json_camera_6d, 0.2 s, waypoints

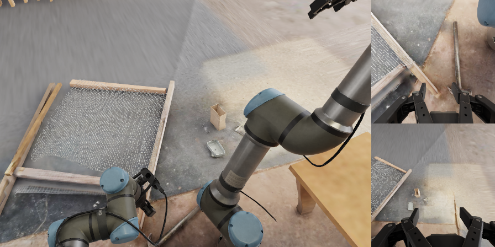R 422 -342 794, -13 15 98, 93 -32 17, 88. L -146 307 971, 19 49 85, 67 57 -48, 60. Camera 1107, 0 -65 -76
{"right": {"position": [0.422, -0.342, 0.794], "rotation": [-0.337, -0.936, 0.099, 0.933, -0.318, 0.169], "gripper": 0.088}, "left": {"position": [-0.146, 0.307, 0.971], "rotation": [0.715, -0.664, 0.219, 0.672, 0.566, -0.478], "gripper": 0.060}}

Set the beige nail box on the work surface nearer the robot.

{"right": {"position": [0.422, -0.342, 0.794], "rotation": [-0.337, -0.936, 0.099, 0.933, -0.318, 0.169], "gripper": 0.088}, "left": {"position": [-0.177, 0.276, 0.962], "rotation": [0.715, -0.665, 0.217, 0.672, 0.568, -0.476], "gripper": 0.060}}
